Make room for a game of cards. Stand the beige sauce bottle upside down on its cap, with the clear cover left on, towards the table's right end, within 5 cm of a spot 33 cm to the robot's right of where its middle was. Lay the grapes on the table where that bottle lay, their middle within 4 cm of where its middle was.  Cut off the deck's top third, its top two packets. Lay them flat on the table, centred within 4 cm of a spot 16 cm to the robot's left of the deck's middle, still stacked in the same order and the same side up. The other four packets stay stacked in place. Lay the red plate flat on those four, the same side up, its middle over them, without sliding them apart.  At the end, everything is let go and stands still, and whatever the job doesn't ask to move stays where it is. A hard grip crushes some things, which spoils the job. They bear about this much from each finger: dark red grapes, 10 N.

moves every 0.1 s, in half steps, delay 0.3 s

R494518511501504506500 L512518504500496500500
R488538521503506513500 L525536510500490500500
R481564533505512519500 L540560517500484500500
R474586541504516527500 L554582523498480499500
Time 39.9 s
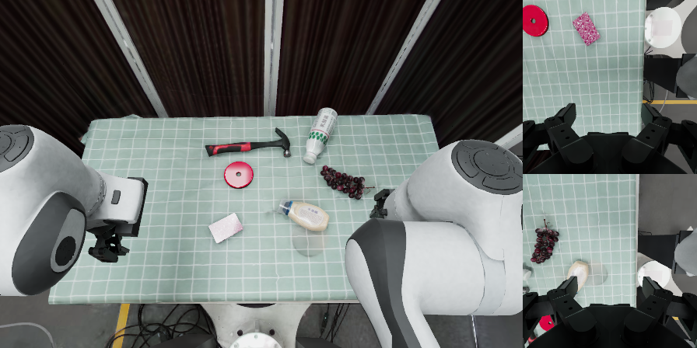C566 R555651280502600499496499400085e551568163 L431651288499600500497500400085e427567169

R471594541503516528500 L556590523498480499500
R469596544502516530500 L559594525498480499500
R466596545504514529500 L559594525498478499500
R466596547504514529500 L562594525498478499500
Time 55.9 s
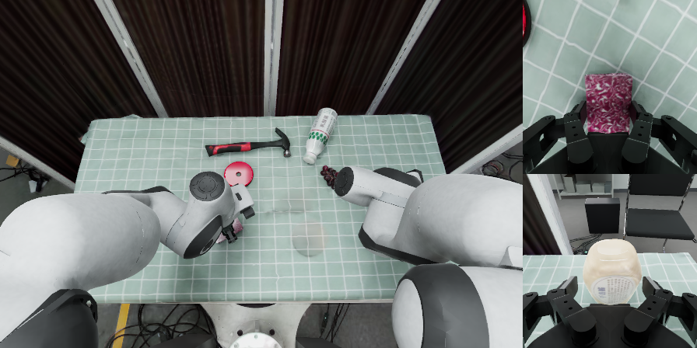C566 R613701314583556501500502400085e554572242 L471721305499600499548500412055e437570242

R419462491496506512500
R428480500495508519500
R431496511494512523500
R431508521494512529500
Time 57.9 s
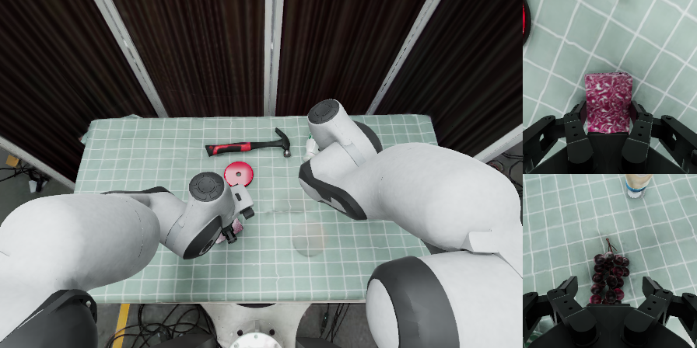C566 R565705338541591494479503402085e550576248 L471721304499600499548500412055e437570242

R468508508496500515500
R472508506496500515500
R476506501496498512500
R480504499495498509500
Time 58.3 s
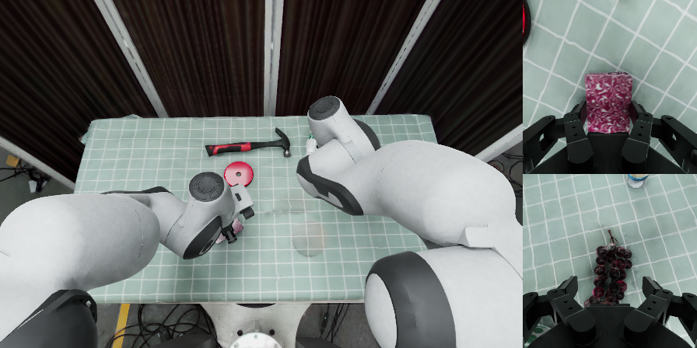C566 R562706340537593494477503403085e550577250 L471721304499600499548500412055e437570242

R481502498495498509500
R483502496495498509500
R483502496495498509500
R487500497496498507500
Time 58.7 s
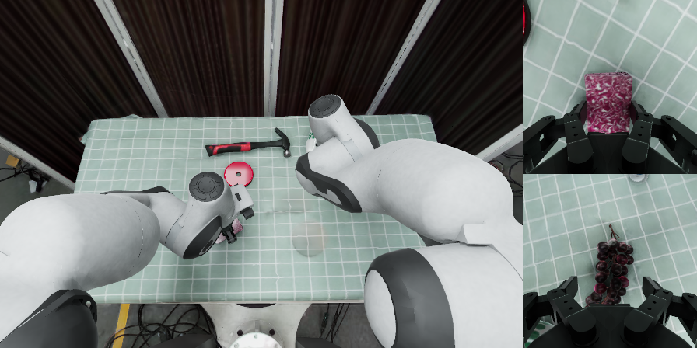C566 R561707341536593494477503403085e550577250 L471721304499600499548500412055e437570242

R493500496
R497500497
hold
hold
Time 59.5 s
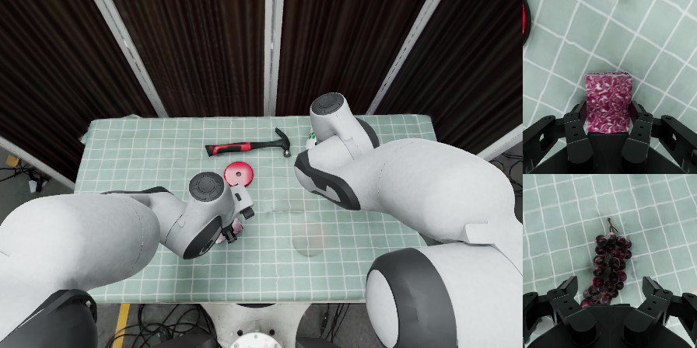C566 R559707341532595493478500403085e551578251 L471721304499600499548500412055e437570242

R525566495501508498500
R527574499501508498500
R528574500503506497500
R524558502504504495500 L502492501
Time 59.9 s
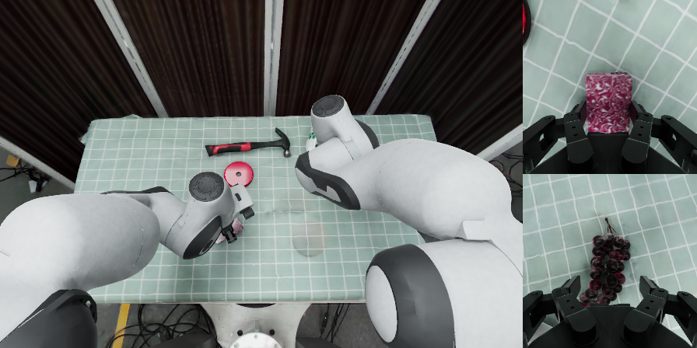C566 R560710339532594491477498403078e551579252 L471721304499600499548500412055e437570242

R518540507504504495500 L502486501
R512520510505502494500 L499464502
R511506512507502495500 L497442500
R510498510508502494500 L467444496
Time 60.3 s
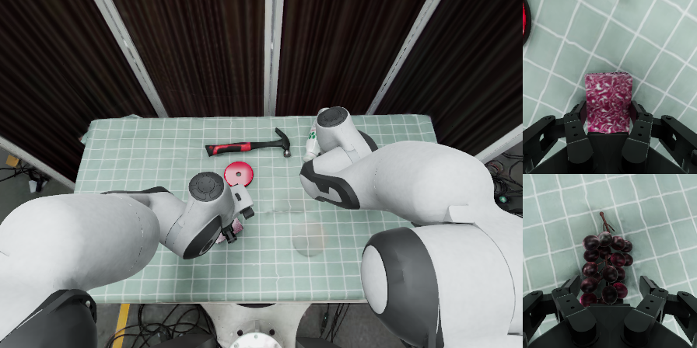C566 R563721338530595489475496403078e552583257 L471721305499600500548500412055e437569241

R511496509505502494500 L437452495
R511498506505502494500 L428468490
R511498506505502494475 L415484487
R509498505505500494475 L412494488
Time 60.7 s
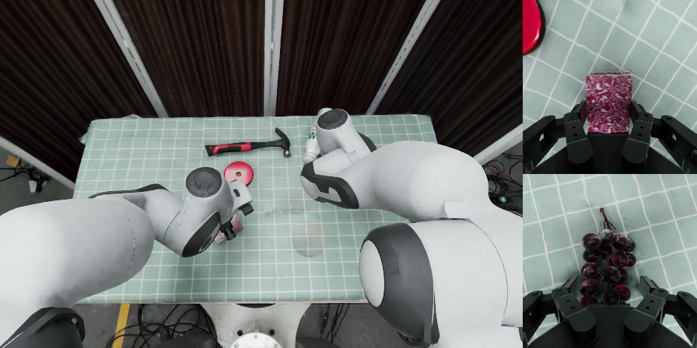C566 R563722338530595489474497403078e552584258 L468715306499600501549501413055e435567237

R505498504504500495479 L411498489
R500500500503500497488 L407500494
L407498497
L410498499
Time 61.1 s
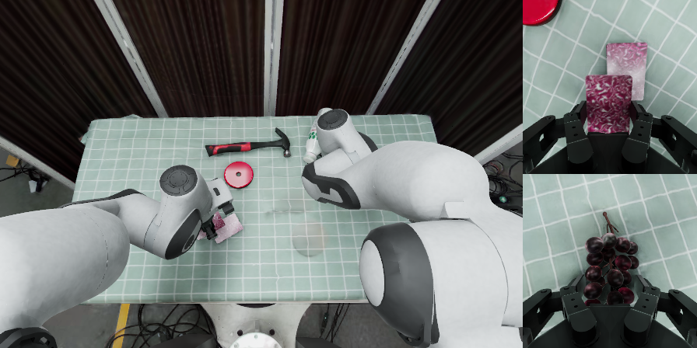C566 R565722339531594491474499404060e552584258 L457714305498600500549501413055e433565233

R498502496 L410502499
R498502496 L411506502
R501502496 L436506502
R501494496 L462522502
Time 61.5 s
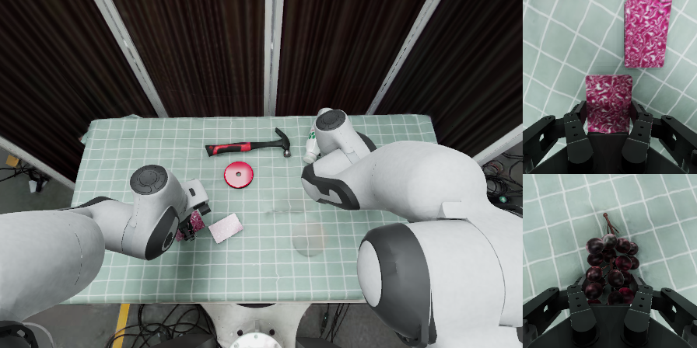C566 R565722340533594491474500404053e552584258 L440714305498600498549500413055e429564232

R500488497 L482538503
R497476497 L497546503
R494462501 L501550506
R490452502 L502544507
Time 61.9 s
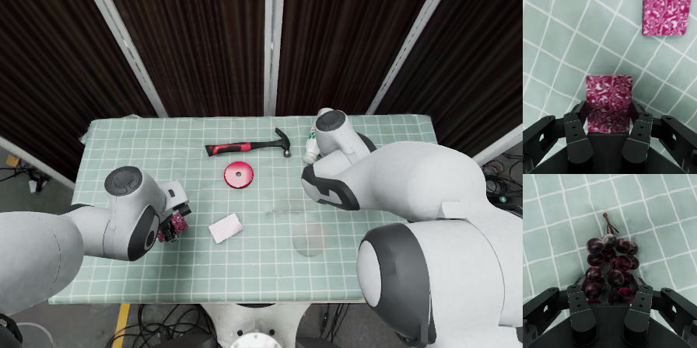C566 R565722340532594492474500404053e552584258 L431715304498600499549500413055e427565233

R489448501 L502536510
R488448498 L503526513
R488452496 L503520515
R488460493494502501500 L505516517
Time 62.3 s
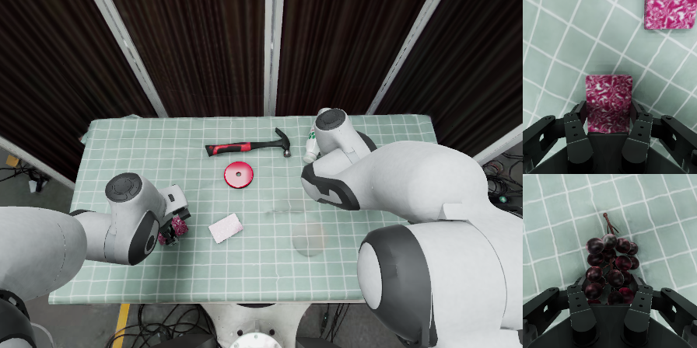C566 R564719341533594493474502403053e551583257 L430721303499600499549499413055e426566237

R488464493493502502500 L505516517
R488464493493502502500 L505516517
R487464494493502502500 L505518517
R487466494495502503500 L505516517
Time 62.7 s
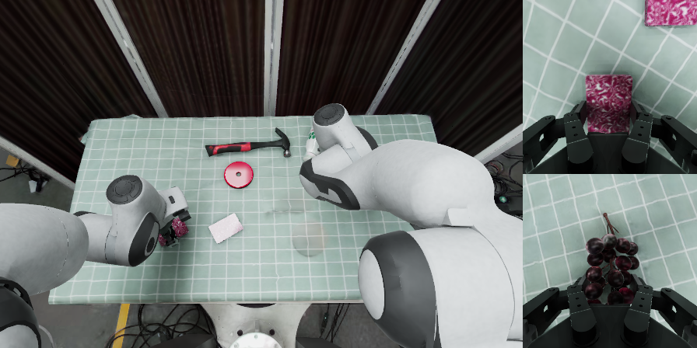C566 R563715342534594494475503403053e551581255 L430722303499600499549499413055e425567238

R488470496495502503500 L505516517
R489476494495502503500 L506514518
R491480492493502505500 L506512518
R491482492493502505500 L506512518
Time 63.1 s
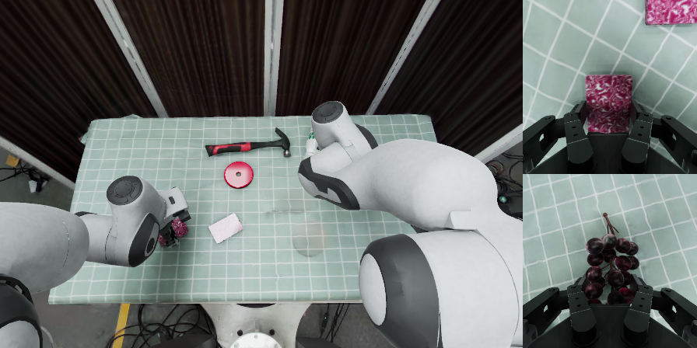C566 R562713342534594494475503403053e551581254 L430723303499600499548499412055e425567239

R491482492493502505500 L506512518
R494482495495500503500 L506512515
R497486497 L504510511
R501492498 L502506504
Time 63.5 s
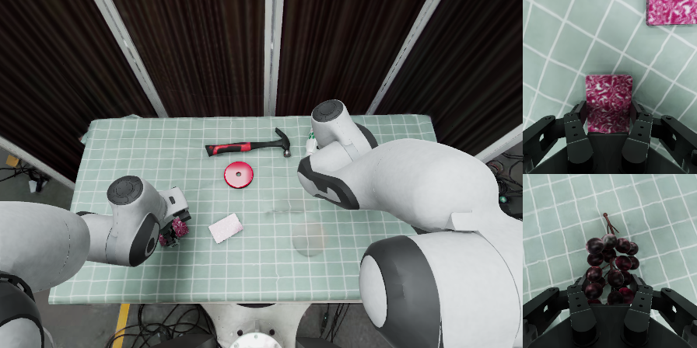C566 R562713341533594493474502404053e550580254 L430723304499600499548500412055e425568240

R500500500 L500500500
R500500500
L500498500
L500496497
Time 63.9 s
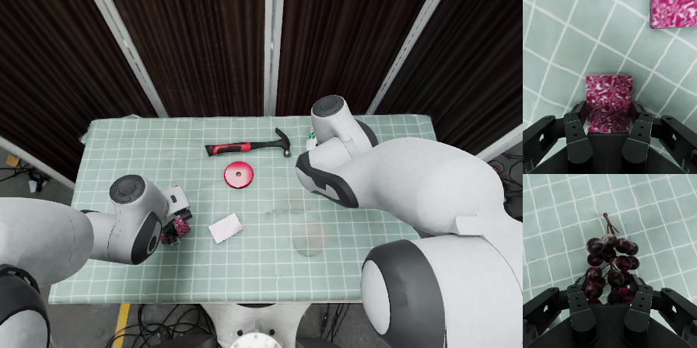C566 R561710341532594491474500403053e550579253 L431724304499600499548500412055e426568241

L500496497
L501494496
L499492494
L501490493
L501488493
L501488493
R483502486 L501488493500500500530
R466502472 L501488493500500500530
R445502453 L501488493500500500528
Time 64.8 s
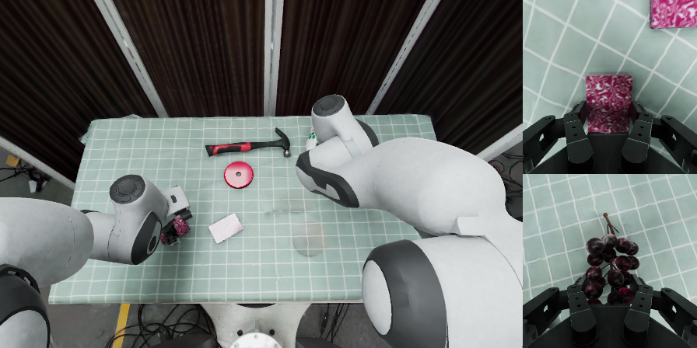C566 R561710341532594491474500403053e551579253 L431724304499600499548500412055e426568241

R432502434 L501488493500500500519
R429498426 L499488492500500500510
R427496422 L500482490
R427496422505504497500 L499478489
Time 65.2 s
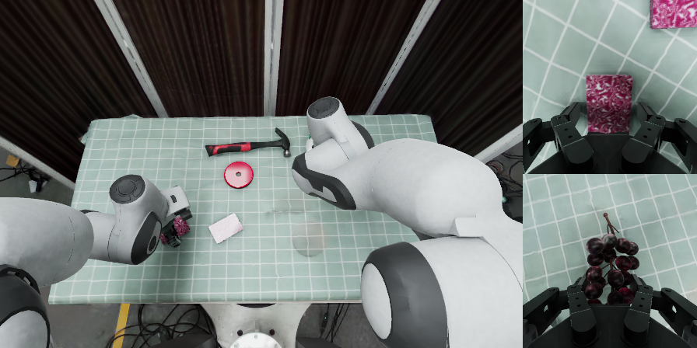C566 R556711339532594491475499403053e550579252 L431723305499600500548500412079e426568241

R430496422505504497500 L499474489
R430498422505504497500 L496462489
R430500422506504499500 L495454491
R433502427506504499500 L492448491
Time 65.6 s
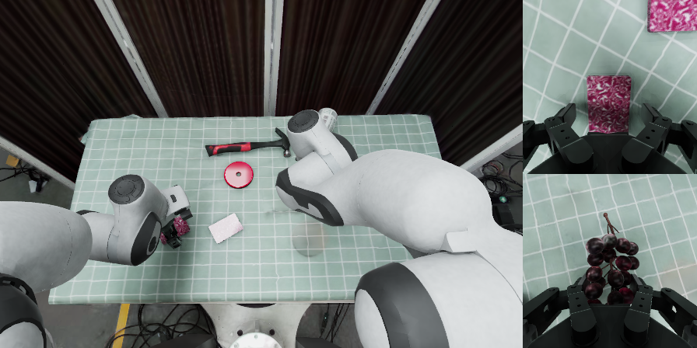C566 R544711328532594490475498403053e546575247 L431721305499600501548501412085e426567237

R444520436506504499500 L486432491502502491500
R453538446506504499500 L481416492504502485500
R469536465507502501500 L480434489504502488500
R485542480507502501500 L475426487507504485500
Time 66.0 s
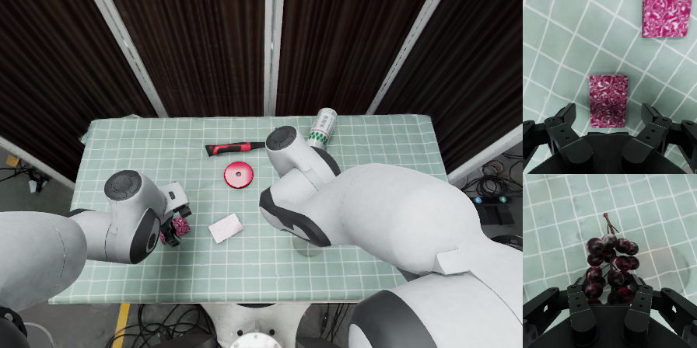C566 R533712318533594489475498403053e543573243 L432714305500600501549501413085e427564230

R495548493507502501500 L477420487509504479500
R502550501506502499500 L477420487511504478500
R502546504506502499500 L475418490511504478500
R502540507507500498500 L476424488509504479500
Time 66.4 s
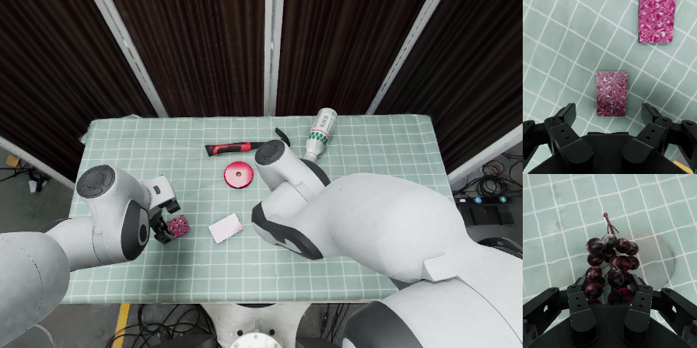C566 R529715313532594489474498403053e542573243 L430705305507600505549501413085e428561220

R502532510507500498500 L482434490508504481500
R503524513507500498500 L488446490507504482500
R503520513507500498500 L492460491506502487500
R503518513507500498500 L495470491504502488500
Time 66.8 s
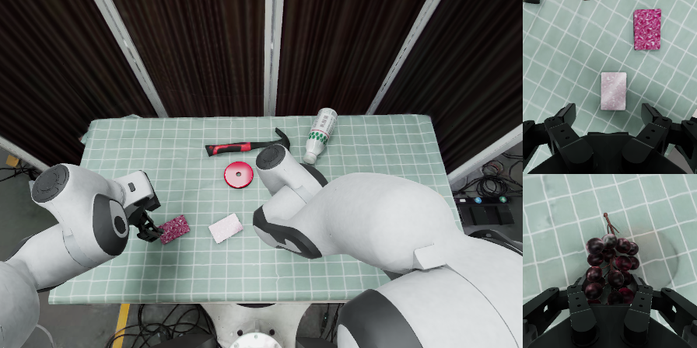C566 R529720312532594488474497404053e541574245 L426692305519598511549500413085e429559207

R501518514507500498500 L496476492503504490500
R501518514507500498500 L496480492503504490500
R501516514507500498500 L498480493503504490500
R501516511507500498500 L498480493503504490500
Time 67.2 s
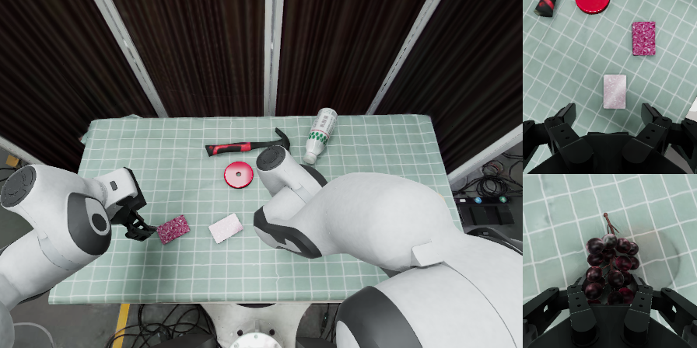C566 R529720312532594488473497404053e541575246 L425686305523596514549501413085e429559201

R499512507 L498480493502504491500
R497506503 L499484494502502491500
L501490496501502493500
L501496496499504494500
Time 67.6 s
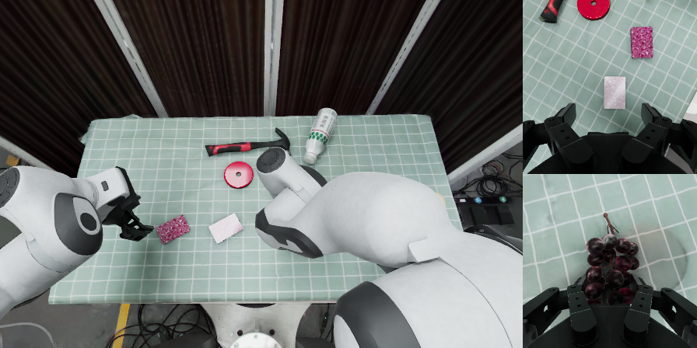C566 R530722313532594491473500404053e541575247 L424683305527595516549501413085e429560198

L501500496498504496500
L501502496
hold
hold
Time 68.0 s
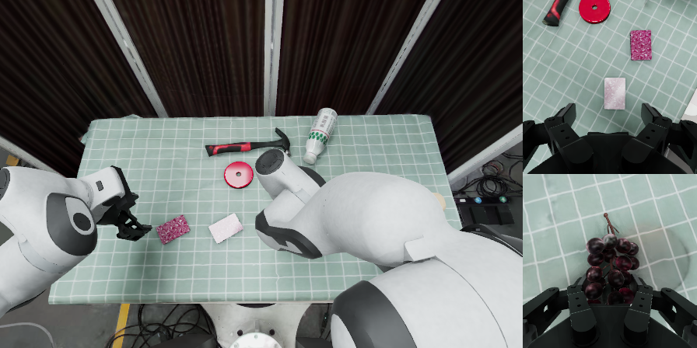C566 R530722313533594491474500404053e540576247 L424682304528595517549501413085e429560196

hold
hold
L503500503
L502498504
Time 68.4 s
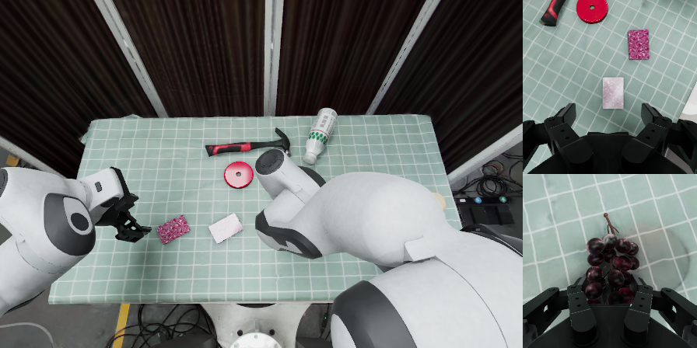C566 R530722313533594491474500404053e540576247 L424682304529594516548500412085e429560196

L502498504
hold
hold
hold
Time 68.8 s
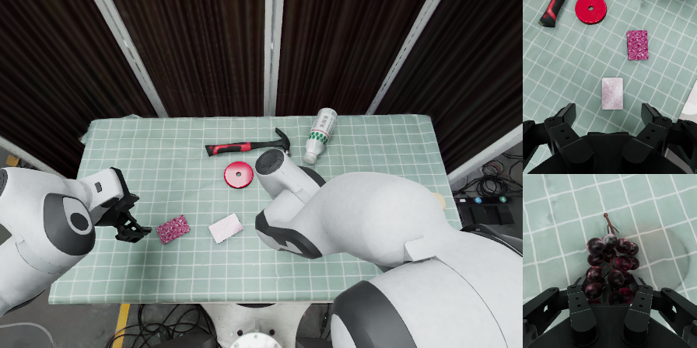C566 R530722313533594491474500404053e540576247 L424682304529594516548500412085e428560196

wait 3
R499500502500500500525
R499500502500500500525
R497500500500500500521
R498500499500500500513
R500476497
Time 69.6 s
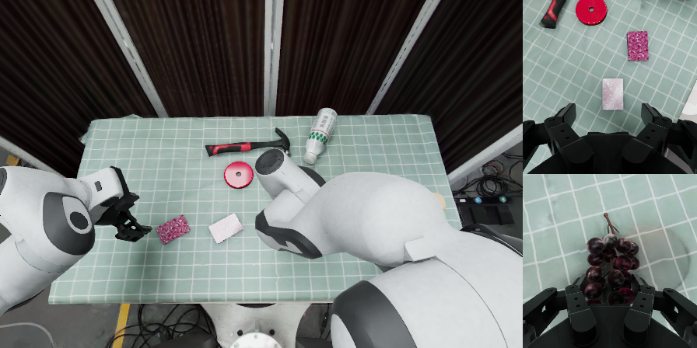C566 R530722314533594492474500404065e540576247 L424682304530594516548500412085e428560196

R501452498
R489414504501498506500
R478382508500498510500
R453392513499494523471
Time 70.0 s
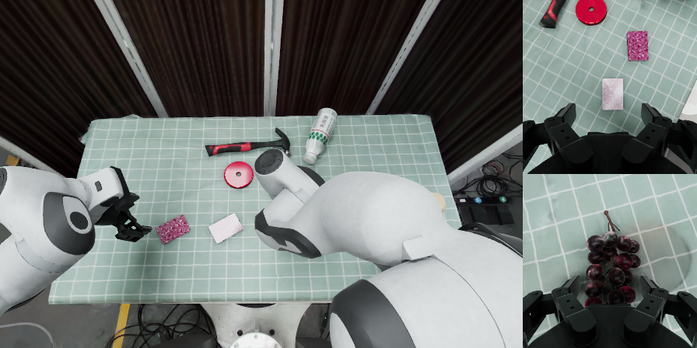C566 R529722314533594492474501404078e540575246 L424682304530594515548499412085e428560197

R435416519499492533471
R438450516498490532474
R433476522497490536484
R425492529498488540493
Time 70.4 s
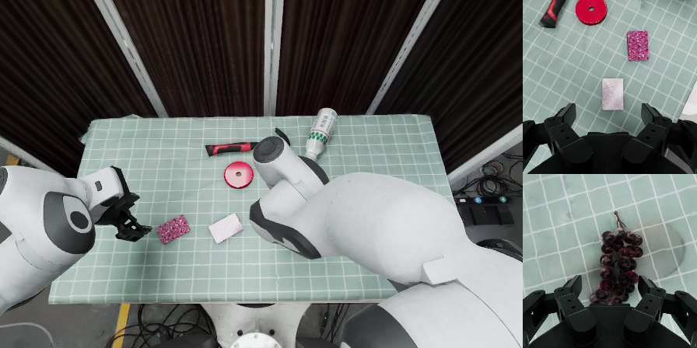C566 R524711319527596496474503403070e541572242 L424682304530594515548499412085e428560197

R429496530500490538500
R426498537500490538500
R420500541501488540500
R424500539501488537500
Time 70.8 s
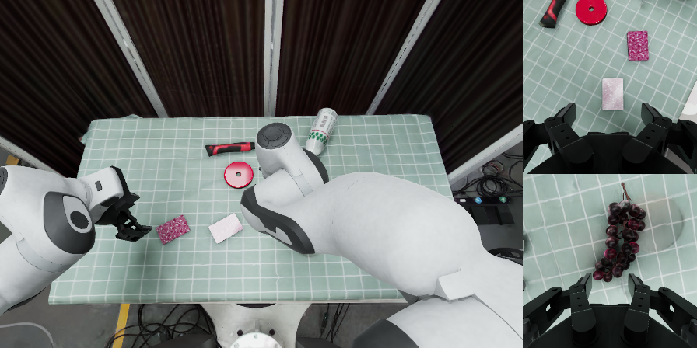C566 R513706324509600498479500402049e542571240 L424682304530594515548499412085e428560197

R421498544501488540500
R416498545501488542500
R423496543501488540500
R419498545503488541500
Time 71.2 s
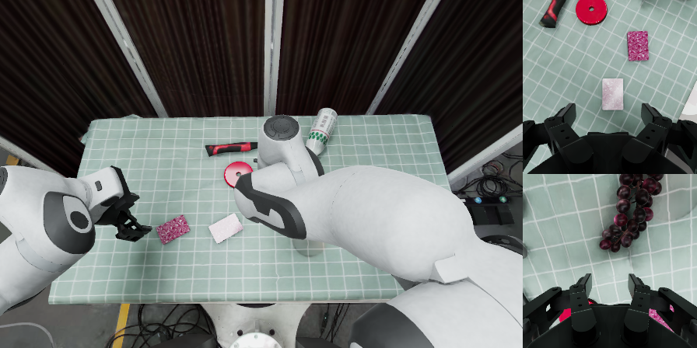C566 R502706329493600500483499402049e543573244 L424682304530594515548499412085e428560197

R417498548504488542500
R423498543504488539500
R430510538505488545500
R441518534506488546500
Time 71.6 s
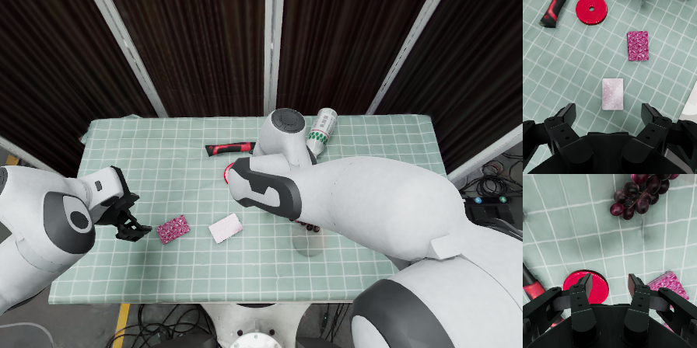C566 R491706336475597501487498401049e546577250 L424682304530594515548499412085e428560197

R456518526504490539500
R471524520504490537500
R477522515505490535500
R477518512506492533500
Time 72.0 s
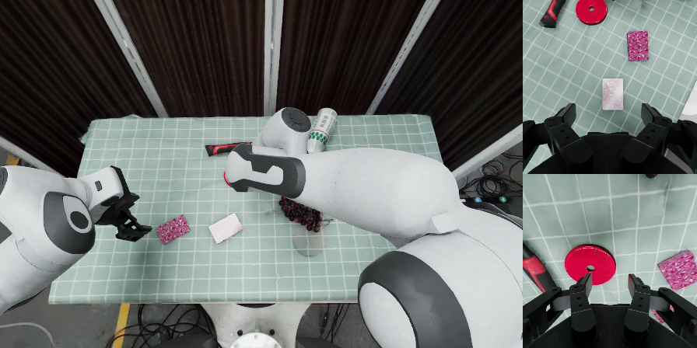C566 R483708340458591501492498400049e550583256 L424682304530594515548499412085e428560197

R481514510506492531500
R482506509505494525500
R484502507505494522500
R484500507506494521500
